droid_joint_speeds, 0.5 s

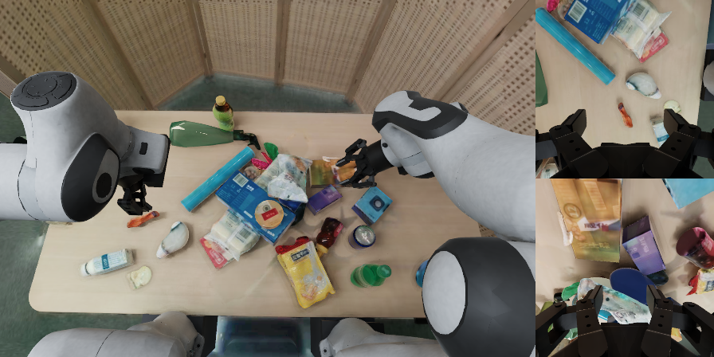R joints 4 6 -14 -138 44 124 -5, 454 -216 155, -5 57 -82, -99 -13 -3, 50. L joints -1 -41 1 -153 1 112 45, 330 252 324, 0 0 -100, -100 0 0, 85. Camera 119 -13 920, 37 2 -93, 4 -100 0

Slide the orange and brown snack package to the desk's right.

[0.00, 0.34, 0.08, 0.26, 0.26, -0.04, -0.04, 0.41, 0.00, 0.00, 0.00, 0.00, 0.00, 0.00, 0.00, 0.00]
